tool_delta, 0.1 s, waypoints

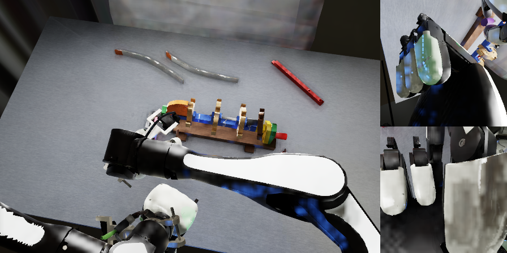R -38 677 248, 81 58 13, 59 -80 -9, 15, tips 39 93 67, 42 56 74, 24 77 -1, 40 74 -13, 55 71 -26. L -43 655 28, 15 88 -44, 32 38 87, 89, tips 14 -131 84, 17 -18 93, 15 -74 14, 32 -73 3, 49 -72 -7. Camera 750, 0 92 40, 100 0 0

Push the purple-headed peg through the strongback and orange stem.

R512495496491502496485t500500500i500500500r500500500l500500500 L500501500500500500505t500501500i500499500r500500500
